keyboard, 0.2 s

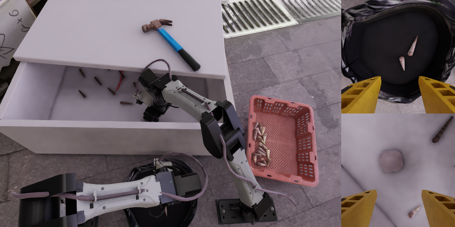R -9 793 370, -11 99 3, 52 3 86, 68. L 22 761 55, 0 100 4, 100 0 4, 57. Camera 926, 6 90 43, 100 -7 0

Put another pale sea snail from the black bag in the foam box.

R> a5 r1 w1 q1 z9 L> d2 f12 s8 k1
